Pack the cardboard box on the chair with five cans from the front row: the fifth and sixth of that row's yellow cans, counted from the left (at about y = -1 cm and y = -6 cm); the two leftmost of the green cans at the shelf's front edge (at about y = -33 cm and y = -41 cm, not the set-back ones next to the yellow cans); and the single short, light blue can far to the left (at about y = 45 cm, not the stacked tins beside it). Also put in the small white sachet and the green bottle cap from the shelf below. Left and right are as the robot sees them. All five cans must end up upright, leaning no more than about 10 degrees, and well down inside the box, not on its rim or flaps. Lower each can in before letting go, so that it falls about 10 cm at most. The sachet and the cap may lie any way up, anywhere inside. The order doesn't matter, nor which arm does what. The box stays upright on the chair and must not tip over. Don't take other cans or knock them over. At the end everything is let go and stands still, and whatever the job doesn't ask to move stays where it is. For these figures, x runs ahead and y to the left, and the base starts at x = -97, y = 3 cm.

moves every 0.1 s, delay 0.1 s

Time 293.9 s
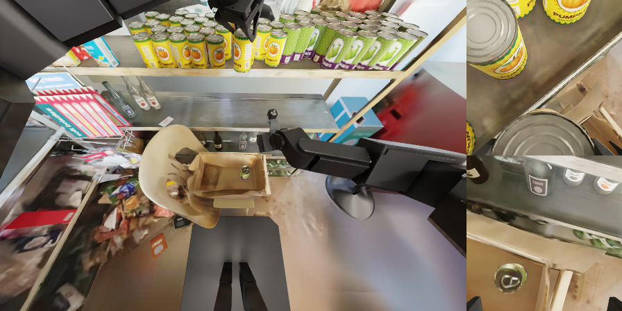C561 R535613332485582555596499528071e610562283 L507539361534584542578499437051e422506306

R521471505502495501500 L503506474500503501490
R521473504501495501500 L502513476500505501490e492503497
R520472504501493502500 L501520477500506500490e491507497
R521473505502495501500 L499523479499505501490
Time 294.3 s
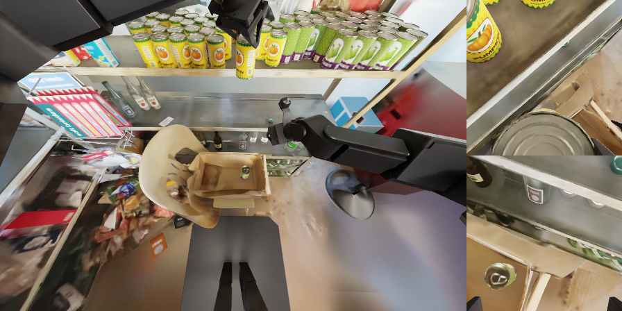C561 R543603334479581554593499537071e620552279 L509539352537583542575500434051e420506305

R523472506502495501500 L499528482498506501490
R519472503501492502500 L500535483498507501490
R522474506503496500500 L498534487497505502490
R523474506502497500500 L498534487498506502490
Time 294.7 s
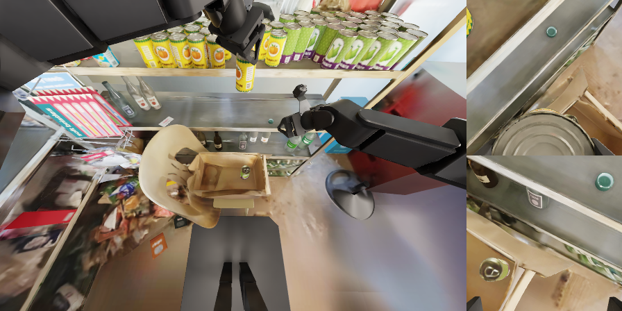C561 R551593336473580554589499546071e629543272 L509546346540583538569500428051e416509304

R519474504501493501500 L499534486500508501490
R521477507502497501500 L497532487498505501490
R526477509502499500496 L496536486497505502490
R522477505500494501500 L500535485499508501490
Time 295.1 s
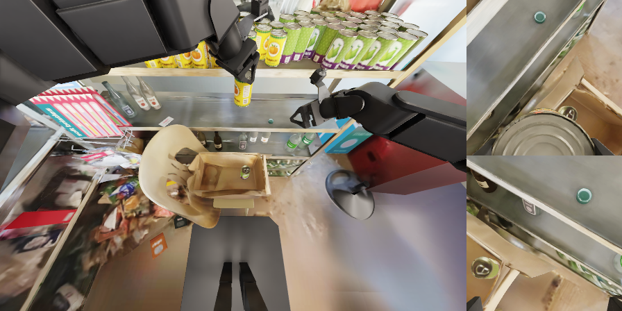C561 R558584337468578553585499553071e635535266 L508555342543583535563500422051e414515303

R521479507 L498531488499506501490e495524498
R526477511502500500500 L497535486498505502490e495526497
R521477506501495501500 L499536484498507500490
R520480507 L500527487498506500490
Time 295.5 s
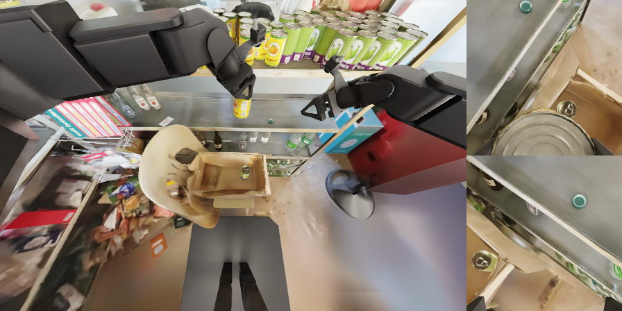C561 R563576339462578550579500561067e638530262 L508564337546583531555501417051e412521302

R525479509501499501500 L497532487498505502490
R520478504500494502500 L498536484499508501490
R529469510502496501500 L497544479498509501490
R531469511502497501500 L496547479497508502490
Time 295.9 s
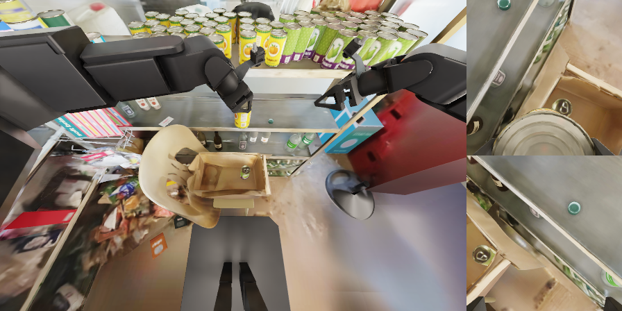C561 R571567340457577547574500568067e640525257 L509573333549583527546501411051e410526301

R527472511502497502500 L498544479498509502490
R526474509501497502500 L498543480499509502490e498527495
R527474509501497501500 L495544481497508502490e497528493
R526473509502497502500 L496546481496508501490
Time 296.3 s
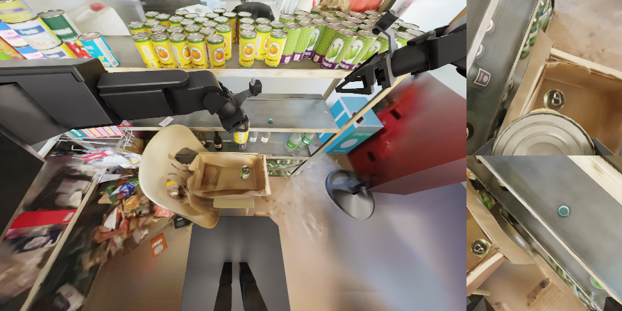C561 R579557343452576544567500574067e642521255 L509587325552583519533502405051e409533299

R524474510501498502500 L496543485499507501490
R523476511501498502500 L495544484498507502490
R519477514502497503500 L495546481497508502490
R518479517501498502500 L495546483498507502490
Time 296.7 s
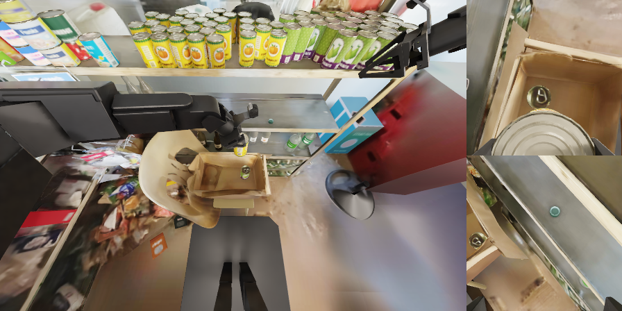C561 R589548345449575541562499578067e642519255 L509600319555583512520501402051e408539298

R511482520500498502500 L495546484498506503490
R507482522501497503500 L496547483498507502490
R506486522501498503500 L497547485498506502490e507528494
R507488524501499503500 L498548486498504503490e509529494
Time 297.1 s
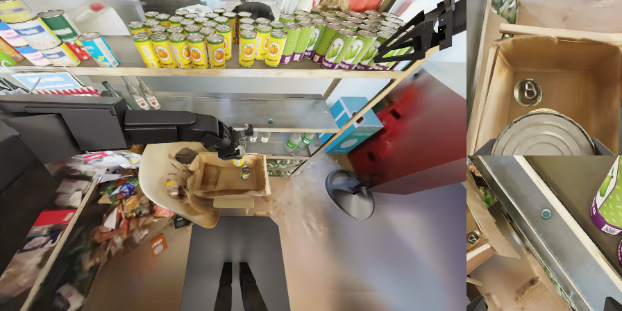C561 R594542351447575539559499581067e639518261 L506614314555583507510502400051e409545296

R503490522 L503547487497503501490
R502491524 L503545490498504501490
R499494521 L500547492499502502490
R499495521 L498549491498501502490
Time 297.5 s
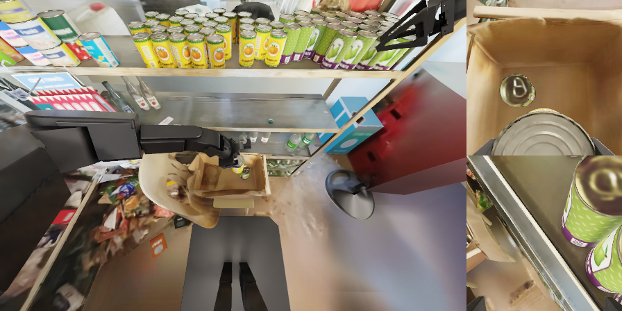C561 R596539359446574539558499582067e635517268 L507627312555583504505502400051e413552295

R498497519e488490519 L500549490497501502490
R498498519e487489518 L501549493498500502490
R499500516 L501548494e516529492
R497502516 L499549492498500502490e516529491
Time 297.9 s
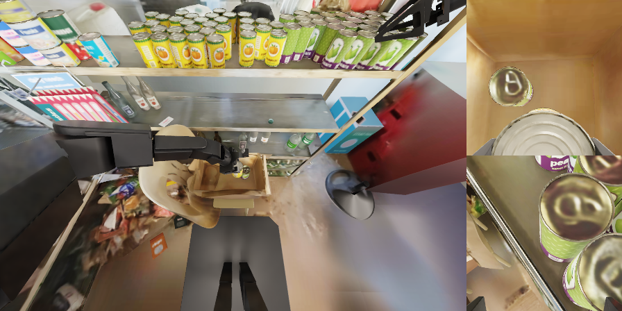C561 R597537366445573540558499582067e631514275 L507642312555583504504502400051e417559295

R496501515 L500548492
R497501514 L500546495
R498501512 L500546494
R499501511 L499548491498501503490
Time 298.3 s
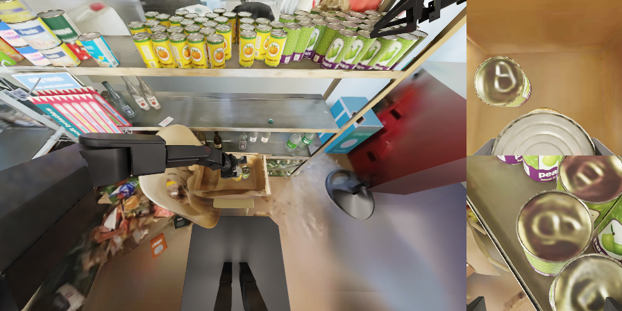C561 R597537371444573540558500582067e627513280 L507656313556583504505502400051e423567293

R498501507e491491509 L498536489498501503490
R497501507e492490508 L499531491499501503490
R498501505 L500529492
R497500506 L501530490e515518492
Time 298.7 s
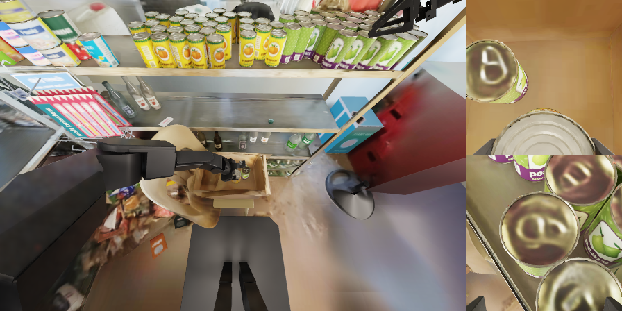C561 R597538374445574540558500581067e624511283 L506667313555583504505502400051e428572292

R495501506 L500528487e513517491
R496500505 L501523489
R496499505 L502519493
R496499503 L503514493
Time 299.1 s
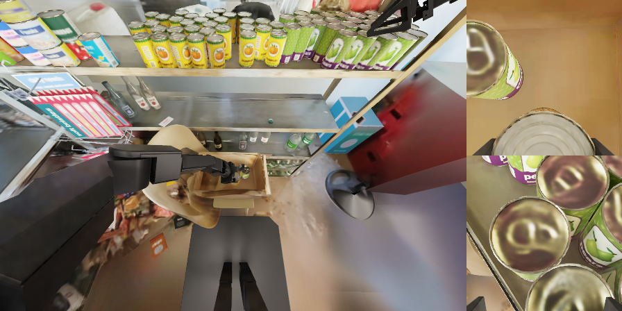C561 R597538376445573540558500581067e622510285 L506674312554584504505501400051e432575290

R495499503 L502515489
R496500502 L502516488
R495500503 L502517487
R495499503e494493505 L503518487
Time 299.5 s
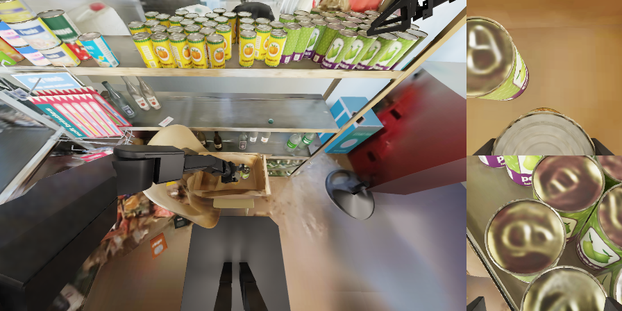C561 R598538376445573540559500581067e622510286 L506676313555584504505502400051e434576290

R495499502e494492505 L502516487
R497500501 L502513488
R496500501 L502510488
R496500501 L502509488
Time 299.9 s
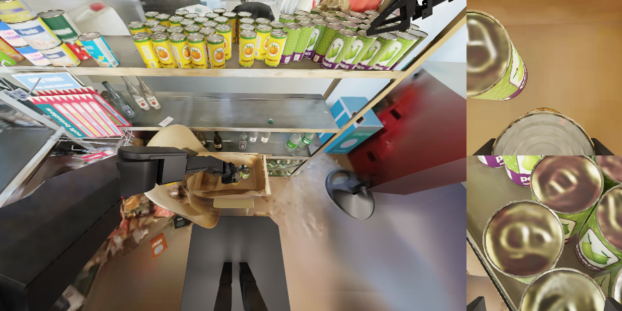C561 R597538377445573540558500581067e621508286 L506678313554584504506502400051e436577290

R496500501 L503509488
R498501500 L503509488
L503507489
L501504494
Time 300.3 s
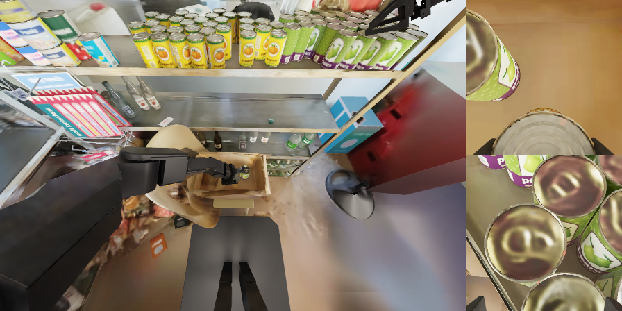C561 R597538377445574539558500581067e620508287 L506679311554584503504501400051e437578290

L500502499
hold
hold
R490500502 L500501500500500500514
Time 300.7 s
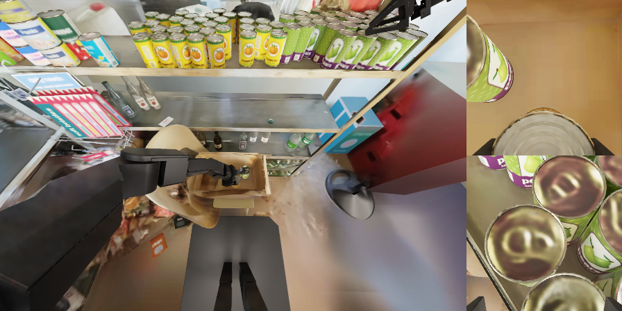C561 R597538377445574539558500581067e620508287 L506680310554584502504500400051e437578289

R481500504 L500501500500500500512
R474503504500497499495 L500501500500500500511
R474506504499497497495
R479510506498499497495 L499487500
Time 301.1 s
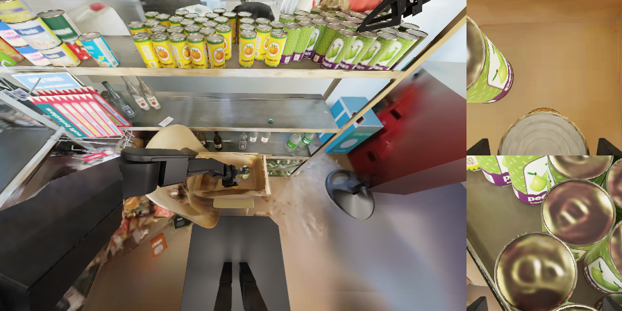C561 R591537379444573540558501581064e620508288 L506680310554584502504500400061e437578289

R484513505498498496500 L499471500
R492513504498499497500 L502469500
R496511503498500497500 L500464509501499497500
R502511501498501497500 L501461509
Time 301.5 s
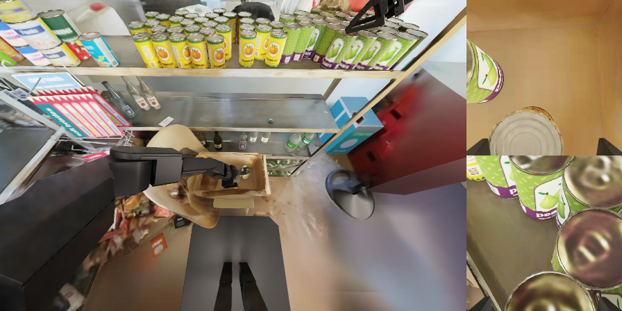C561 R584538381445575537556500583060e617508290 L507673307552585501503499400061e431576290

R503512501497501496500 L501455505
R502512501497501496500 L501455506
R500512502497501496500 L502454505
R500510501498501496500 L503462504e481490498
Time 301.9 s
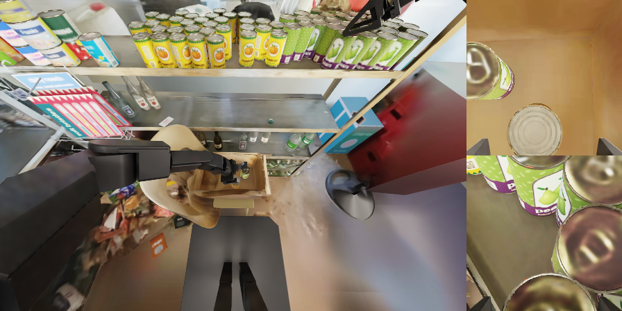C561 R584540381447577536557500582060e616508291 L506659308552585501504499400061e423570291

R500511502498501496500 L502463505e481491497
R500511501497500496500 L500462504
R499509501498500497500 L499463501
R500505501 L500462506
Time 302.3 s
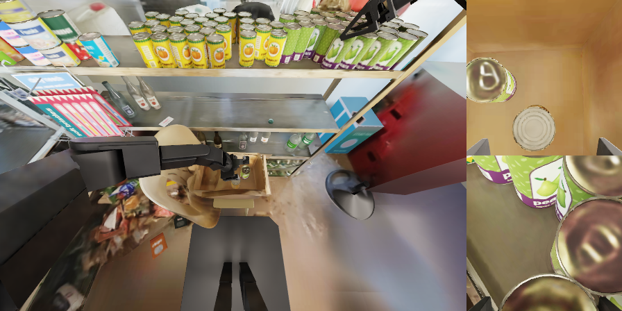C561 R584543381451580534557500582060e614508292 L507647308553585500504498400061e418566290

R503505500 L501468506
R504505499 L500474504
R504505499 L498481504
R503504499 L498484505
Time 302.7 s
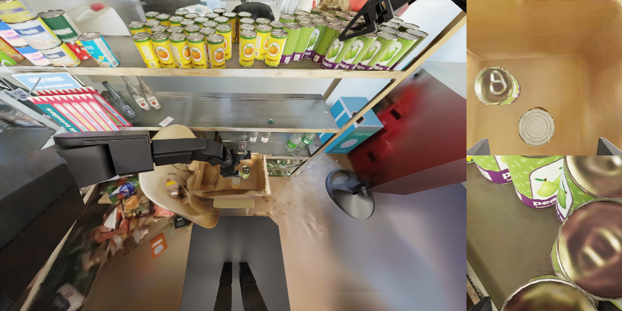C561 R583543382451581534557500582060e614508293 L508638308553585500503499400061e414563291

R501504500499500500460 L497489506
R500503500500500500460 L498492505
R501501500500500500460 L497494506
R501502500500500500460 L497494506
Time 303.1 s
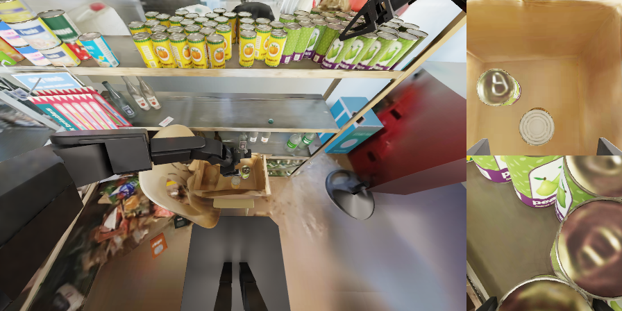C561 R584543382452581534557500582053e614508293 L508636308554584501503499400061e414562291

R500501500500500500460 L497494506
R500500499500503500490 L497494506
R497498499500506500490 L498496504
R495498495500505500490
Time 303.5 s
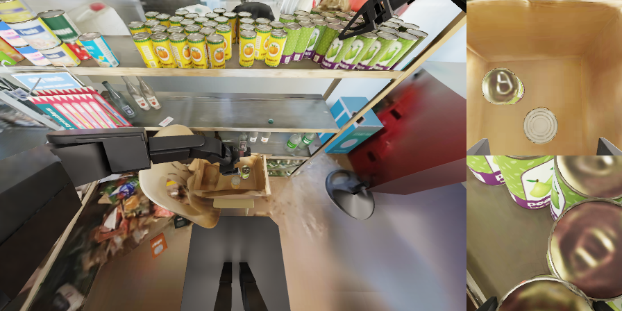C561 R583543382453581536561500579053e615508292 L507635309554584501504499400061e413561291

R495497495501505500490
R496497495501506499490
R494496494500505500490
R494496494500505500490
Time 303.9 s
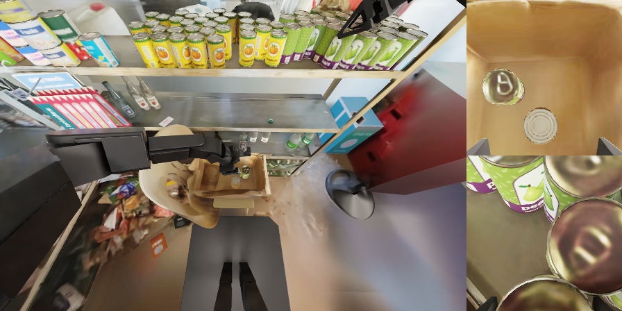C561 R583542382458581540569500572053e619508288 L507634309554584501504499400061e413561291

R494496495501506500490
R495496495501506500490
R495495494501505500490
R495494495501505500490
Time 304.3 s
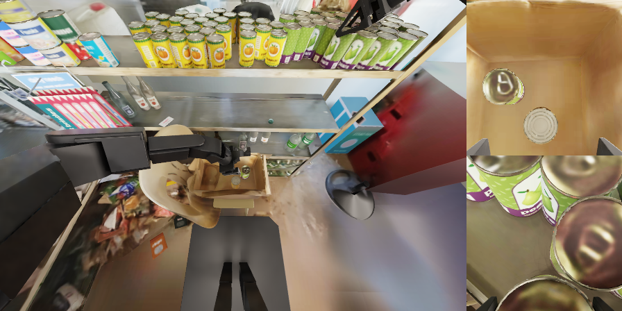C561 R581541381462581544577501564053e621508286 L507634309554584501504499400061e413561291

R495493495501505499490
R496493497501503499490
R496490497501502500490
R499487499502503500490
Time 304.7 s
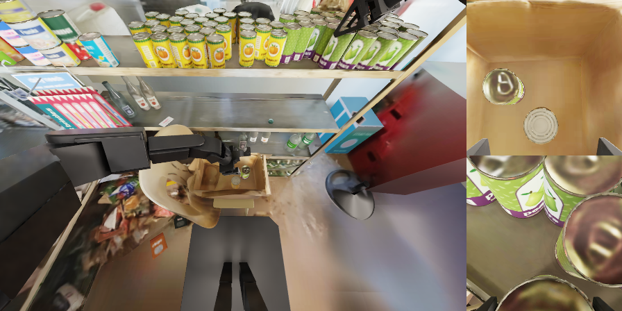C561 R580541380466582546581501558053e623508284 L507634309554584501504499400061e413561291

R498484498502502500490
R499484498502503500490
R500487499
R500491499
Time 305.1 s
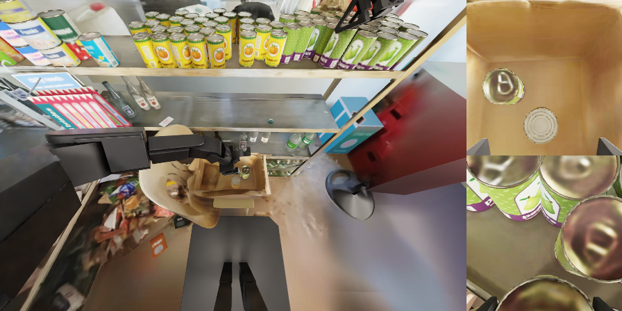C561 R579539380468582547584501555053e623507284 L507634309554584501504499400061e413561291

R501492499
R501492499
R501492500
R502492500
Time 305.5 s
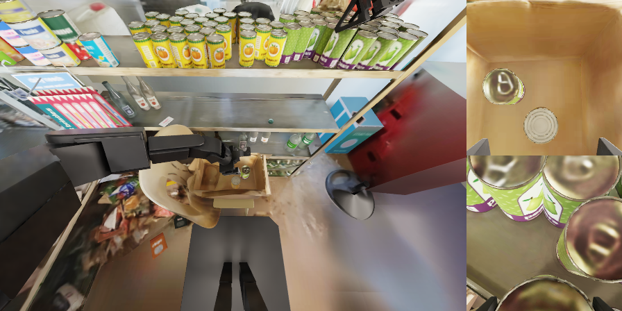C561 R579538379468582548584501555053e623507284 L507634309554584501504499400061e413561291

R502494500
R501497500
hold
hold
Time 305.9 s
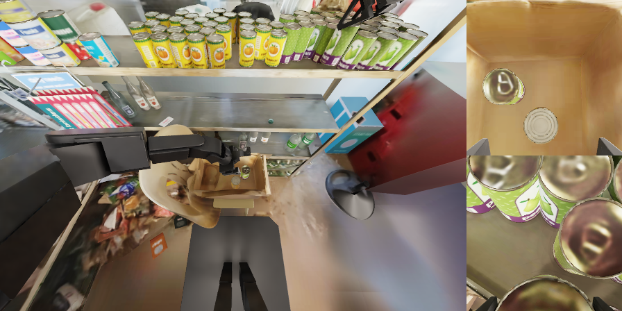C561 R579537379468581549584500554053e624506283 L507634309554584501504499400061e412561291

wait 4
R495501489 L488492504500495500500
R490501478 L477483508500490500500
R490502478 L478485507501492500500
R490503479 L481484505501493500500
R490503479 L481480505500491499500
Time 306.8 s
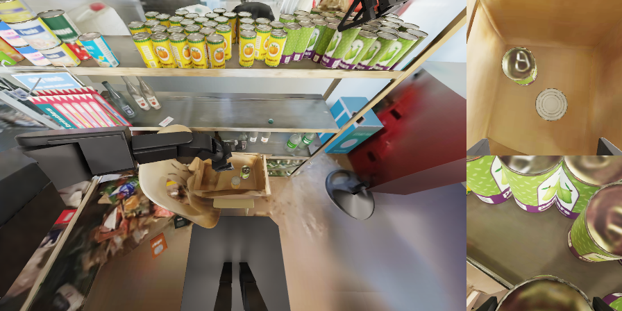C561 R577536373469581549584499554053e627506279 L499629313552585508516500401061e404557287

R489503475 L475476507500490499500
R492503483 L480486506501493500500
R491504483 L484486505501494500505
R490504480 L482483504500492500505
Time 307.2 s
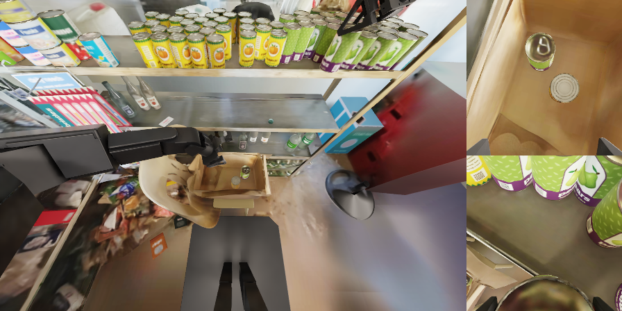C561 R574536367470581550584498554053e629506276 L490622316551585515529500404062e396553282

R489504474 L475478507500489499500e478492481
R486507475 L470477510501488500500e477491479
R483510477 L474479507500489499500
R483511478 L477484501499491499500
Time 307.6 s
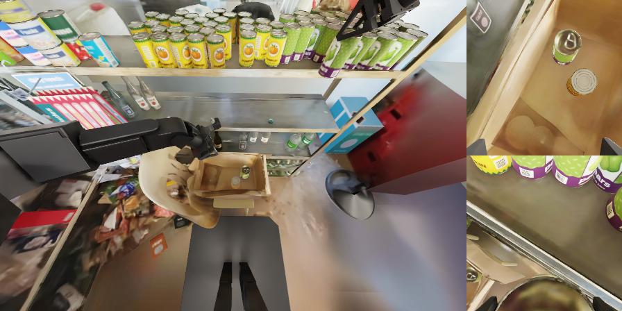C561 R570536359470581550585498553053e632507272 L480612321548584524544501410065e389549277

R482517482499500501490 L475484503499490500500
R482521485 L474482504499489500500
R482523487498500500490 L477483505500490500500
R482526490 L477482506500490500500
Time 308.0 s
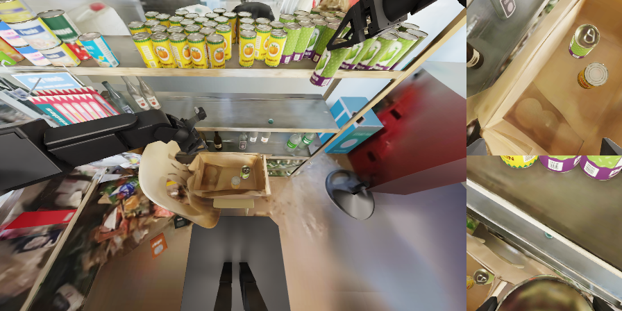C561 R564540353469580551585499552053e632508272 L469605322544585530558500418065e383544270

R480527492498501500490 L476479508501490499500
R481528491 L477481508501491500500
R476528490498498499490 L475482508501490500505
R477528491499500499490 L476480508501490500505
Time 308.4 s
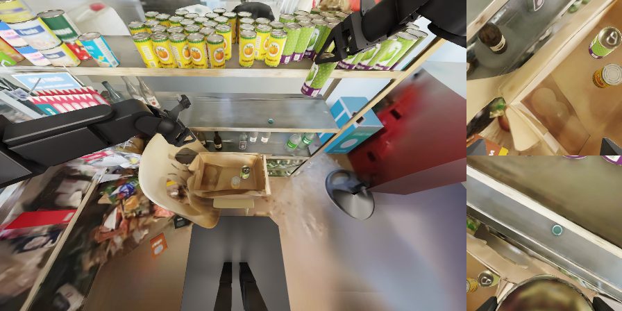C561 R560547351471580552587499549053e631511274 L459597326539585537569499428065e378539265

R478527491 L477482508501491500500
R477528490497499500490 L478481509501491500500e493495487
R477528491498501500490 L477481508500490500500e493496487
R479526491 L480485506500491499500
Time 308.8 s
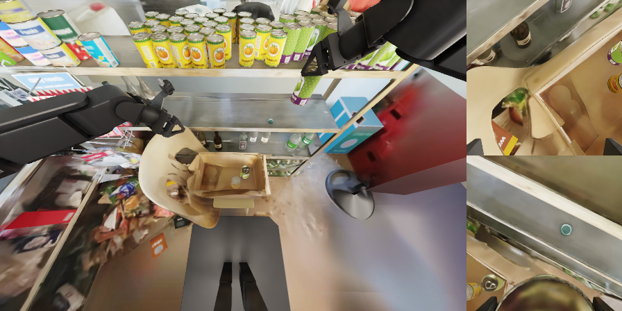C561 R553554349473580554589499546053e628514278 L449588330533584543579500438068e374534260

R476528489498499500490 L478490503499491500500
R478529491 L476485506499490500500
R479527490497499500490 L480487505500493501500
R478528488497499500490 L479483509501492500500
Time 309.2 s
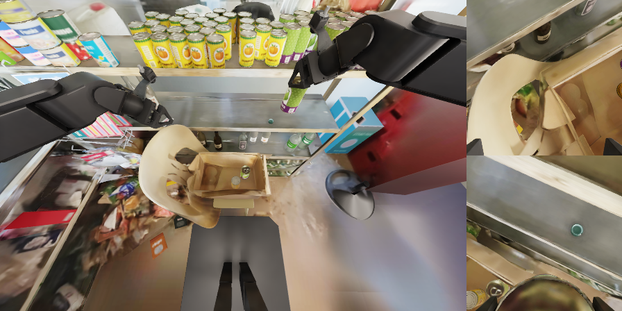C561 R546562347474580554590499544053e624518283 L440582332527585546586499449068e372531255

R477528491499501500490 L475483509500489500500
R479525490 L479486509501491501500
R476529487497499500490 L478485509501491500505
R477529490499502500490 L475485510500490500505
